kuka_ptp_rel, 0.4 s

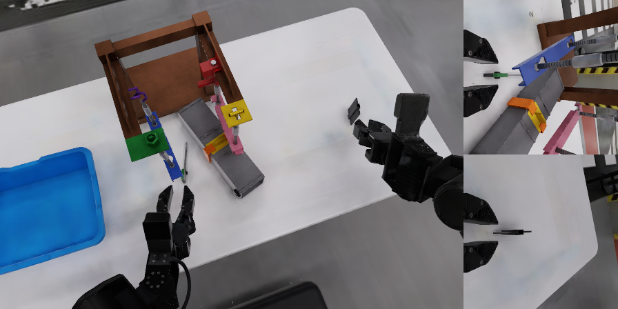R joints 12 -28 -8 -113 -54 47 -35, 450 -402 89, 67 -24 -70, -34 -94 0, 22. L joints -27 46 -79 -106 54 -1 43, 440 75 76, 82 -29 -50, -33 -94 0, 27. Camera 227 17 817, 33 -11 -94, -32 -95 0

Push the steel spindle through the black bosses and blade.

R: PTP_REL {A1 -0.52, A2 0.03, A3 0.39, A4 0.91, A5 0.69, A6 -0.40, A7 0.53}
L: GRIP(26.8)
